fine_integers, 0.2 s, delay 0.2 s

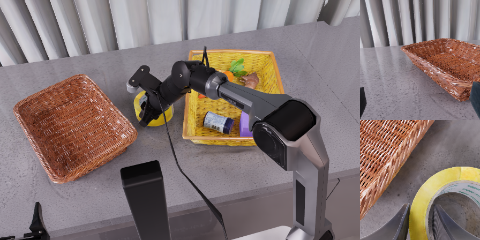R 425 -33 73, 35 48 -81, 79 -61 -2, 22. L 186 279 118, 100 -6 -2, -6 -100 -5, 101. Camera -160 1 698, 64 -14 -75, -25 -97 -3
42451,-3275,7316,-24624,-12000,-7888,2221,18644,27934,11813,22367,-1220,21917,10080

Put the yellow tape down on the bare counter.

42428,-3164,8564,-24450,-11841,-8288,0,18644,27933,11817,22364,-1219,21919,10080
